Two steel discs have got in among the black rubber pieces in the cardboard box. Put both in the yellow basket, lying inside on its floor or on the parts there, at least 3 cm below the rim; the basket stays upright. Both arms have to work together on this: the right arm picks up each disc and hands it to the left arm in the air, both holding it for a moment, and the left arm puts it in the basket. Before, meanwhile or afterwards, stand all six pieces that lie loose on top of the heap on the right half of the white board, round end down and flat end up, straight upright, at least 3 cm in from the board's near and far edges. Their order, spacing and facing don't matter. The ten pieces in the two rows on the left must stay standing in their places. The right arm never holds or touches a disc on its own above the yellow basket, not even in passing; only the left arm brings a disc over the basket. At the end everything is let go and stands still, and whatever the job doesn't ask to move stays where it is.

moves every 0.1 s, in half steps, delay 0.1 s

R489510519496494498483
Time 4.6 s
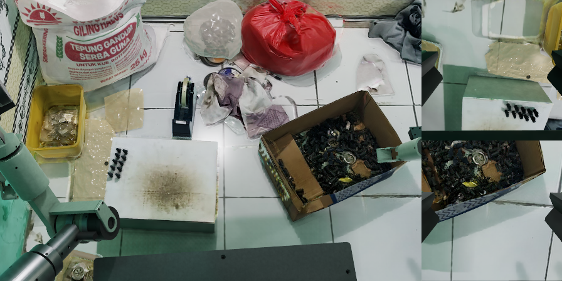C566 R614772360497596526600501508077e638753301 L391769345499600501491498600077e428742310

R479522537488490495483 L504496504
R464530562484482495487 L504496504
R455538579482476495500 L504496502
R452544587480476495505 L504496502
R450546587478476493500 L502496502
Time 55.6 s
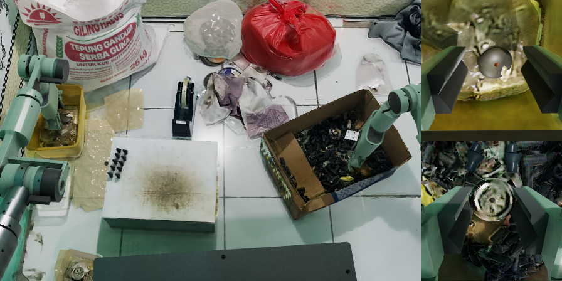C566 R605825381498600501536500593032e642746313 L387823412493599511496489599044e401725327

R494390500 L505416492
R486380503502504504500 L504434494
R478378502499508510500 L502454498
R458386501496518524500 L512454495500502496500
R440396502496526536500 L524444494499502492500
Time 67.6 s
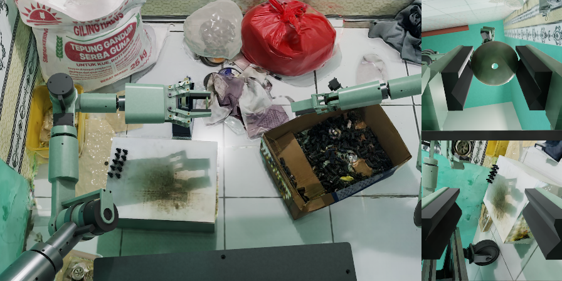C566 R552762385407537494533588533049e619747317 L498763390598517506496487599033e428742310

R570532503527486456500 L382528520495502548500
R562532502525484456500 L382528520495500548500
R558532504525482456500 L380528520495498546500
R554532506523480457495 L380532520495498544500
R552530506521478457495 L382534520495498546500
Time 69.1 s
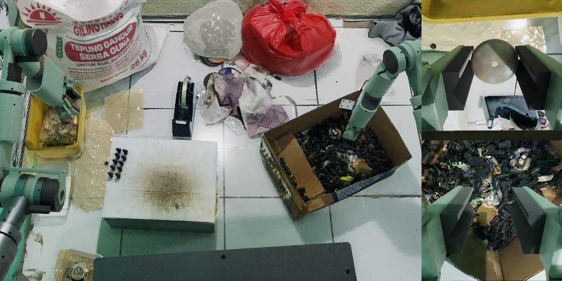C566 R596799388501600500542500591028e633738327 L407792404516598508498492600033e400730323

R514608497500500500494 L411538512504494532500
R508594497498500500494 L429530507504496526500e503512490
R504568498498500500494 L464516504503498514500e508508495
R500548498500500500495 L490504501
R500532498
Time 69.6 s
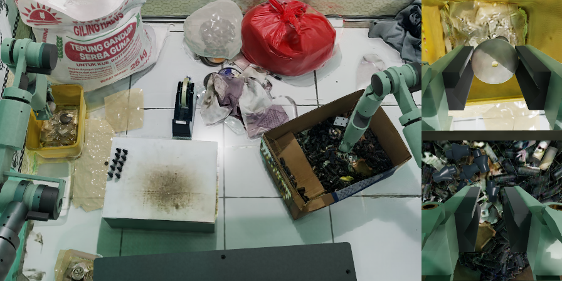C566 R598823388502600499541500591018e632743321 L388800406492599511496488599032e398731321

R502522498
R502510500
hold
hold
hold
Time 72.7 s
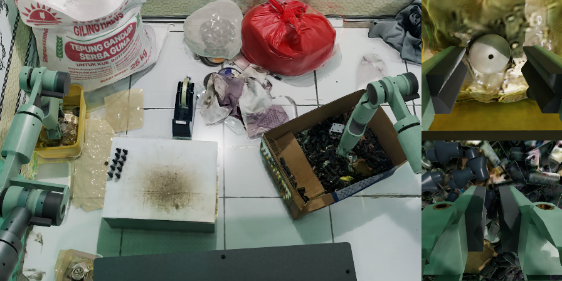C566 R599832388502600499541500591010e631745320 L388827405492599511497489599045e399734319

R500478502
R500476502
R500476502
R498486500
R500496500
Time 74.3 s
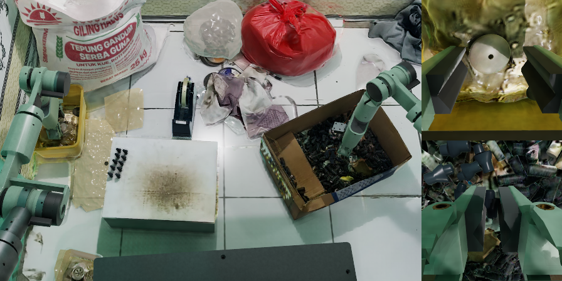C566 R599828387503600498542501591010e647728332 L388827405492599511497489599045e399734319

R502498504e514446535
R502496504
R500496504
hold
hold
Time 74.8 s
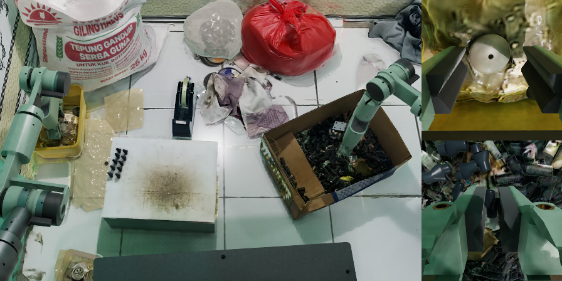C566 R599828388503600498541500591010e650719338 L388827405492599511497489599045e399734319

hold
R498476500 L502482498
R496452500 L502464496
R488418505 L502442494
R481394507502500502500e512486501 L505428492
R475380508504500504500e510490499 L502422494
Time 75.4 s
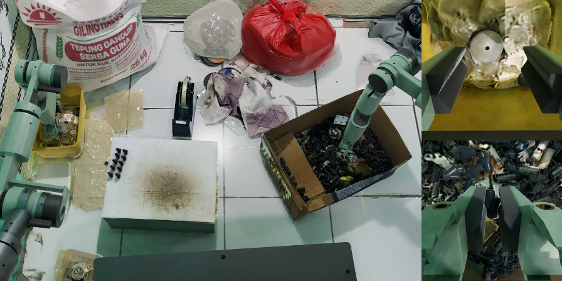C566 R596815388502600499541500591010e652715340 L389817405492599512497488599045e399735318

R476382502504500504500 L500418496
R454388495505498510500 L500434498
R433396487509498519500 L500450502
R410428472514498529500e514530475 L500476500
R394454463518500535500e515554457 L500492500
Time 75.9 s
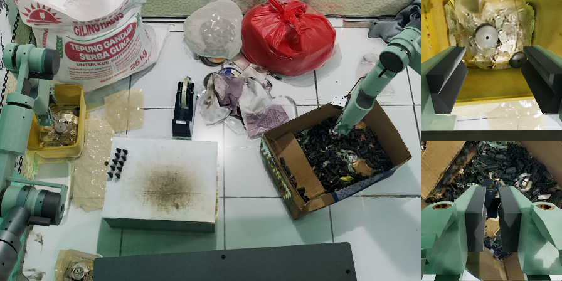C566 R583786387490599505541499591010e655711340 L390801404492599511496489599045e399734319

R391484448515500539500
R385490450517498541500
R385496448517500541500
R385496450517500541500
R385496448517498539500
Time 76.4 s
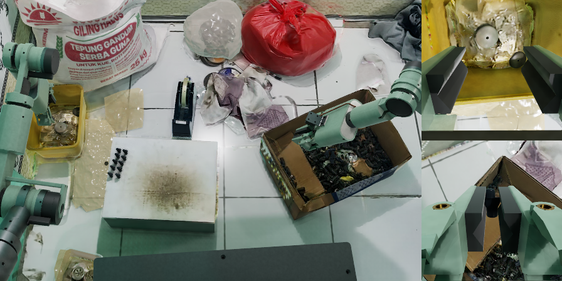C566 R553780375455587520541500591010e659725327 L389801404492599511496489599045e399734319

R383496450519500539500
R379500456519500541500
R378506460517498541500
R378516474517498541500
R377524486517500541500
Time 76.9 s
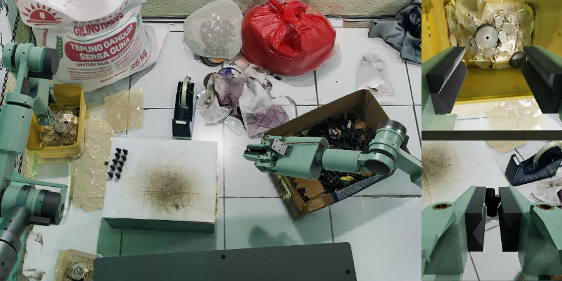C566 R521779364426559533540499591010e655741312 L389801404492599511496489599045e399734319

R380534502515500539500
R383542514514500537500
R390548531512500535500
R395550543514500531500
R404544552516500527500e375486568
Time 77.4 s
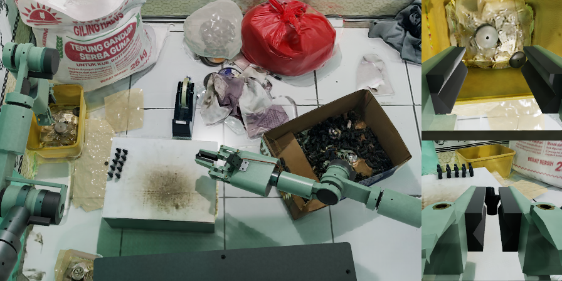C566 R491791368412527539541501591010e638749312 L389801404492599511496489599045e399734319

R403540537516498525500
R431548519513498517500e382532472
R458542499507496509500
R486530501
R496522498
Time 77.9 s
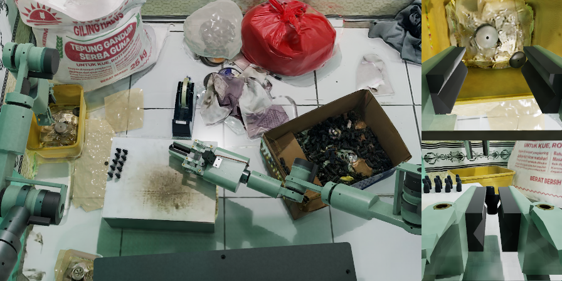C566 R475802377409508541541500591009e612750317 L389801404492599511496489599045e399734319

R498510498
hold
R500500500500500500518
R500500500500500500518
R500502500500500500515
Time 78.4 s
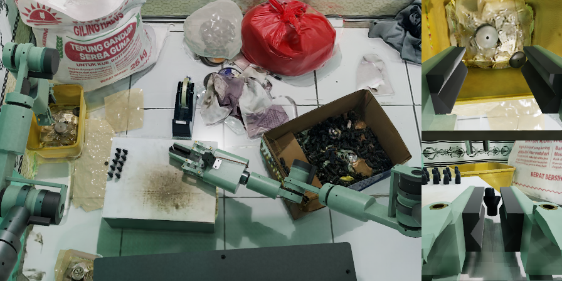C566 R475804376409508541541500591012e609751316 L389801404492599511496489599045e399734319

R500500500500500500505
hold
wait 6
R521492491496500494500
R539482483495500488500
R570464477491502481500
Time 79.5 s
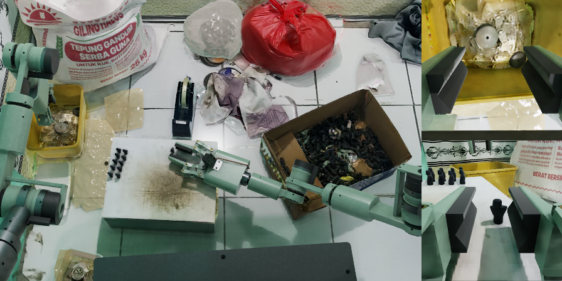C566 R477802374409511540540499592025e615750316 L389801404492599511496489599045e399734319

R585450466490502477500e635484493
R597442464488500473500
R599438463486500471500
R608440469480504473500
R614448474474506472500
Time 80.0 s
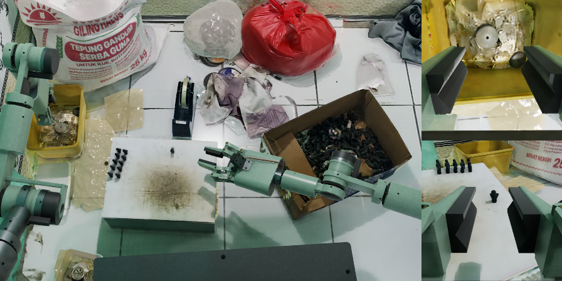C566 R499788365415536538541501591025e645744316 L389801404492599511496489599045e399734319

R615464488466512472500e574434531
R616474500460518473500e559430540
R609482513460522475500
R603492517459524479500
R597500521459528481500
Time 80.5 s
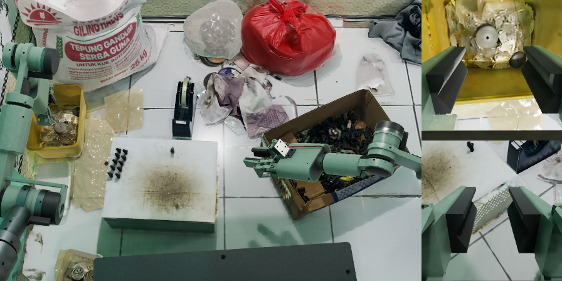C566 R528782363432567530556521580025e662730321 L389801404492599511496489599045e399734319

R593504522459530479500
R589506522463532479495
R586506526465534480495
R586508526467536480495
R586506528467538480494
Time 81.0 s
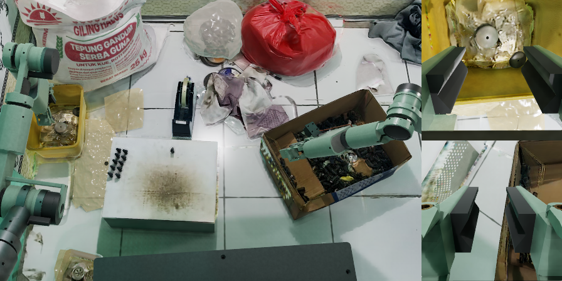C566 R552783368454587520581532549021e664721328 L389801404492599511496489599045e399734319

R586508526469538478494
R586508526474538476495
R588514526476538474500e475500516
R586518526476540474500e469508514
R581546524480538477500
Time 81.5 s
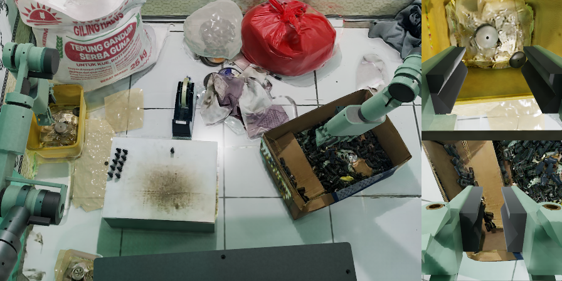C566 R576786376479598508598520509014e661717333 L389801404492599511496489599045e399734319

R581572522484534477500
R555598512491520485500
R530616504496508494500
R516614497e486548469
R508600497e484544473
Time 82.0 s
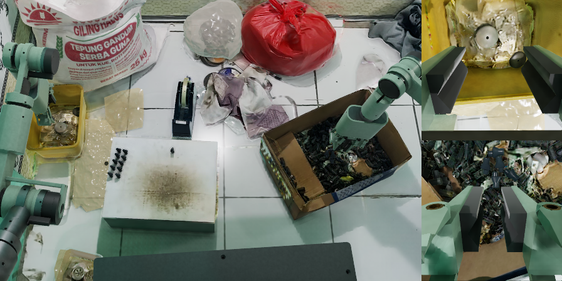C566 R591809380494600501599506487014e656723331 L389801404492599511496489599045e399734319

R500574496
R498552498
R496534500
R498522500
R498510500
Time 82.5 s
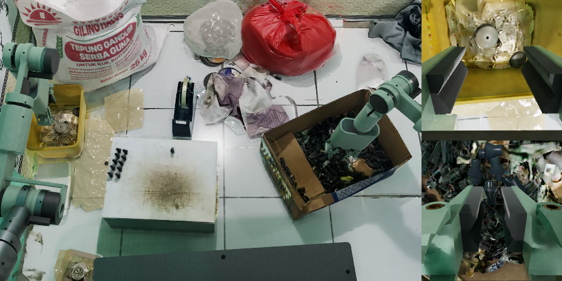C566 R591824380494600500599506486014e653730328 L389801404492599511496489599045e399734319

hold
hold
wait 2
R500508502
R502516504
R500516502
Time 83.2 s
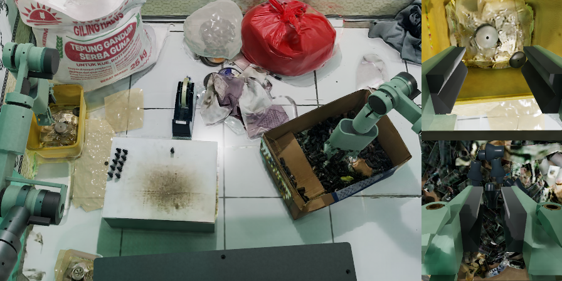C566 R591826380494600501599506487014e652730328 L389801404492599511496489599045e399734319

R500512500
R498506500
hold
hold
hold
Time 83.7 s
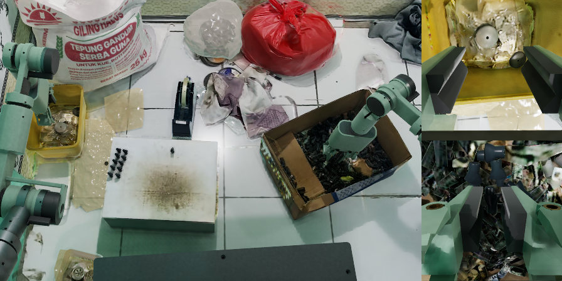C566 R591828380494600500599506486014e651731327 L389801404492599511496489599045e399734319

hold
R500504500
R500508500
R500510500
R500510500
R500506498
hold
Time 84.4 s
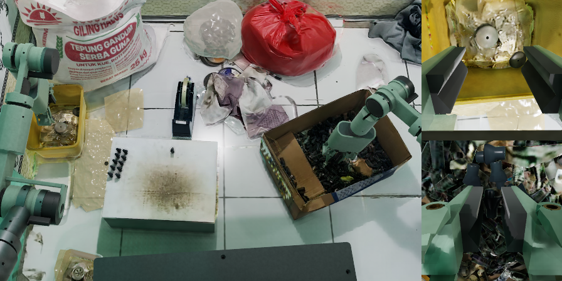C566 R591830380494600500599506486014e651732327 L389801404492599511496489599045e399734319

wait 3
R500500500500500500495
R500500500500500500495
R500500500500500500495
R500500500500500500495
R500500500500500500495
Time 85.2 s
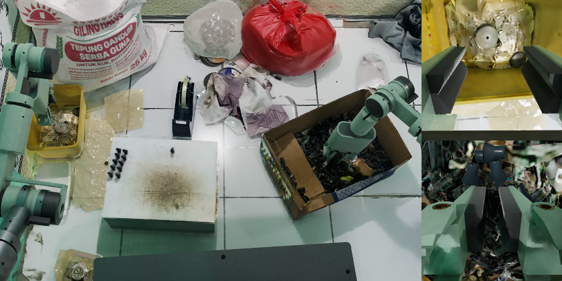C566 R591830380494600500599506486010e651732327 L389801404492599511496489599045e399734319

R500500500500500500495
R502490500500500500507
R502480500
R500476500
R502476500
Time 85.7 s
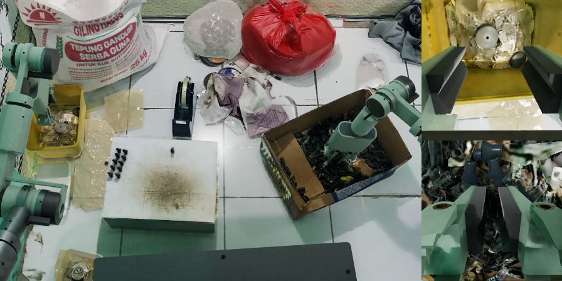C566 R591828380494600500599506487010e651731327 L389801404492599511496489599045e399734319

R500484502
R500496502
hold
hold
R500474500500498500500
R500450500500496500500
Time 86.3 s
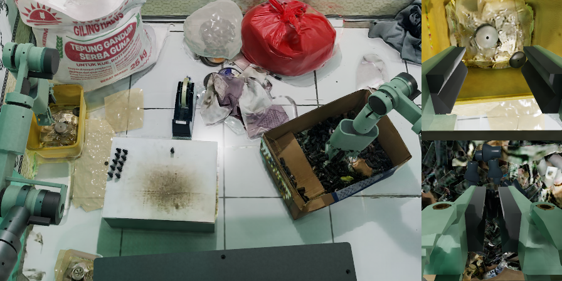C566 R591825380494600500599506487010e652729328 L389801404492599511496489599045e399734319

R490416505502480498500
R480392507502466494500
R471378508504460496500
R466376506504458498500
R449392490508456507500
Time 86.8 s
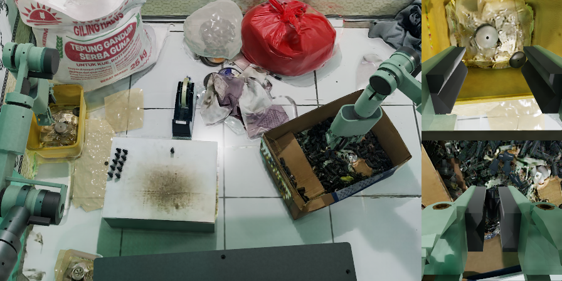C566 R587800380497600501599503513010e653721334 L389801404492599511496489599045e399734319

R427406477511452517500e496496506
R414438464516456525500e505522480
R409464454518460531500
R405484445522462534500
R404492445526466534500
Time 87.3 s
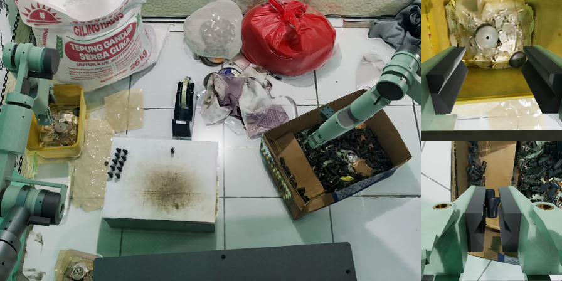C566 R565782372475596510584516552010e654721333 L389801404492599511496489599045e399734319

R404496441528466534500
R404494443530468534500
R404496443532470532500
R402496443534470530500
R397500447534472532500
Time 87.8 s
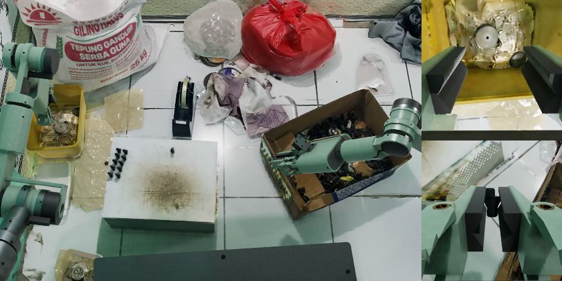C566 R539780358442579522557519580010e661732320 L389801404492599511496489599045e399734319

R393506453536476533500
R386514462536482535500e475566430
R378520470536484537500
R381534488530490536500
R380540502524494536500
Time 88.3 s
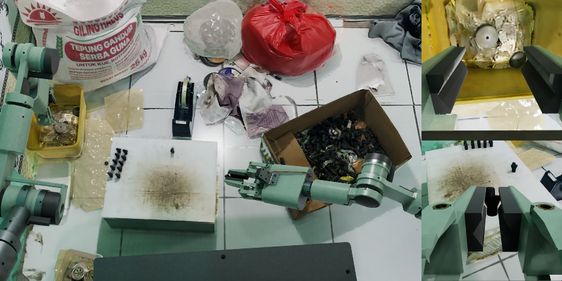C566 R509782349417547530536504593010e654745306 L389801404492599511496489599045e399734319

R384548518518498533500
R388550532514500533500
R395548535512498531500
R400546533512498527500
R433540519511498517500
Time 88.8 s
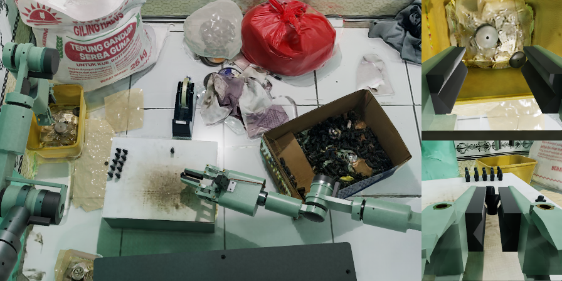C566 R481796356407516534535501594009e631750313 L389801404492599511496489599045e399734319

R462538503507498509500
R484528501
R494522498
R498510498
R500504500
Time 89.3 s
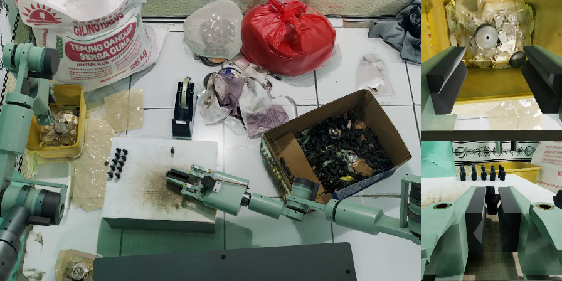C566 R474804358406509534534499594009e616753311 L389801404492599511496489599045e399734319

R500500500500500500518e501506490
R500500500500500500518e501506490
R500500498500500500515
R500500500500500500505
hold
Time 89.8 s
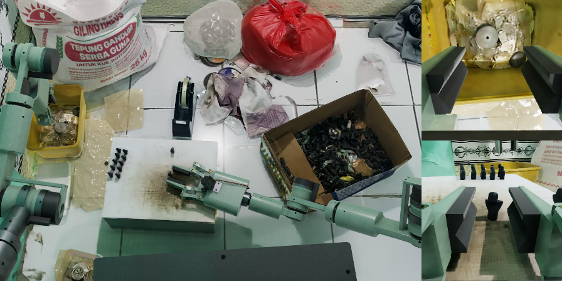C566 R474804358406508534534499594025e617754310 L389801404492599511496489599045e399734319

hold
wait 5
R521490491496500496500
R541480485495500490500
R572464479493500480500
R588450472492500473500
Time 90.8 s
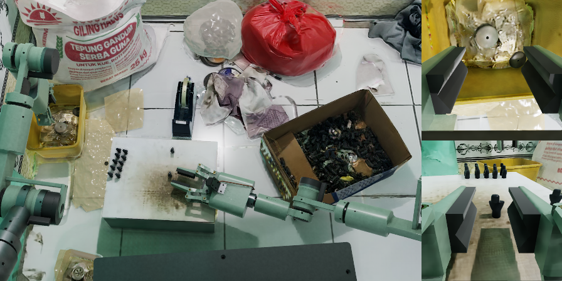C566 R479801355407515533534500594025e626753310 L389801404492599511496489599045e399734319

R600440471490502471500
R604434467488502471500
R612440476486502469500
R615448486484502467500e588430534
R622462506478502466500e576416555
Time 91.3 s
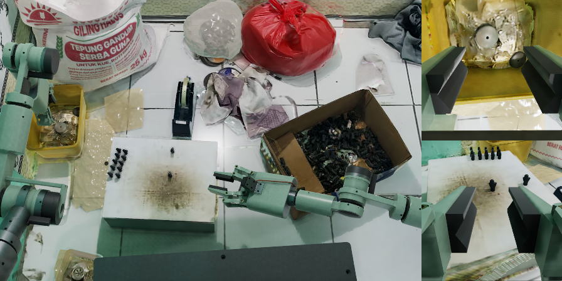C566 R506786347415543531535502594025e654743310 L389801404492599511496489599045e399734319

R625472525476504464500
R624486537474508464500
R619492542474510466500
R619502552472512466495
R616506556472512466495
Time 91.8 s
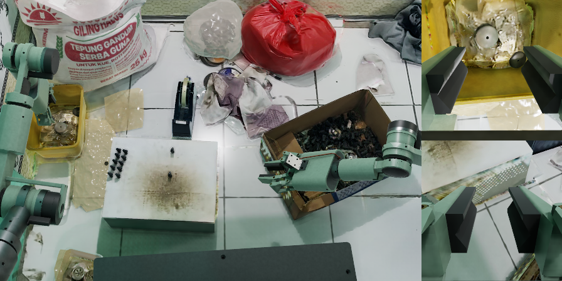C566 R537782353436574521542512590025e668722323 L389801404492599511496489599045e399734319

R616508558474514466495e506462522
R614508558474514466494e497478520
R613510554474514466494
R612508556476516466495
R612512556478516466500
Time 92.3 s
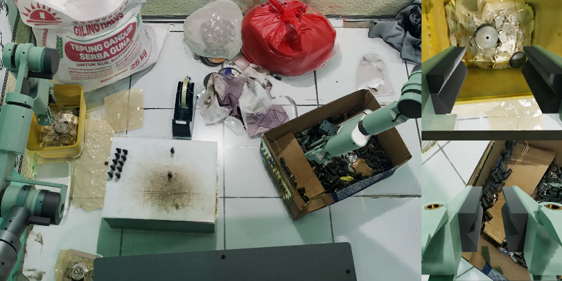C566 R568785369465593507558516580015e668712331 L389801404492599511496489599045e399734319

R612518556480516465500e462502525
R597546547484512469500e459528513
R582574536486510475500
R555604518491506485500
R530618508496504496500
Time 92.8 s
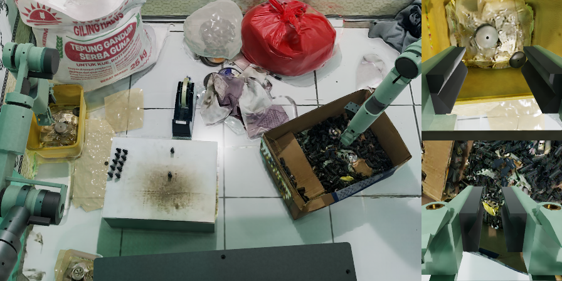C566 R594797381491599495571510570014e660713335 L389801404492599511496489599045e399734319

R514614497e478562470
R508604495e474560472
R501580492
R498556494
R496534498
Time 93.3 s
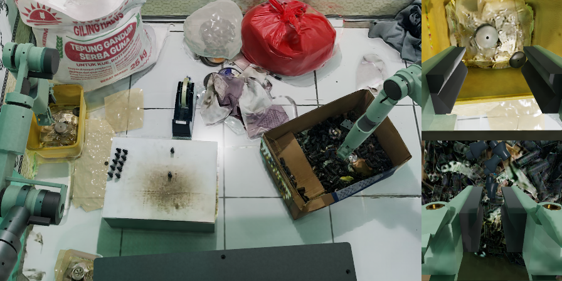C566 R597822381492599494572510569014e656725331 L389801404492599511496489599045e399734319

R496522498
R498512500
R498504500
hold
hold
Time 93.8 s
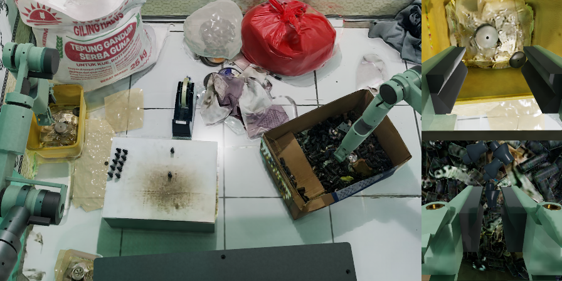C566 R596826381492599494572510569014e654727330 L389801404492599511496489599045e399734319

hold
R500510498
R498520498
R498520498
R498514500
R498512500
R498512498
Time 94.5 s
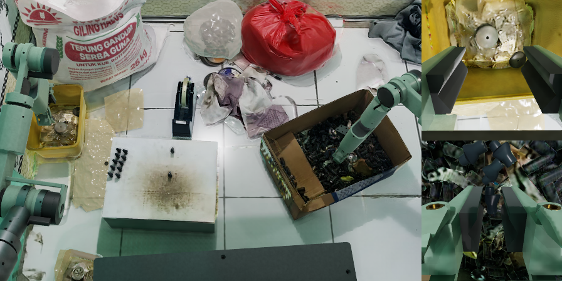C566 R596830381492599494572510569014e653728330 L389801404492599511496489599045e399734319

R500508498
hold
hold
hold
R500500500500498500495
R500500500500500500495
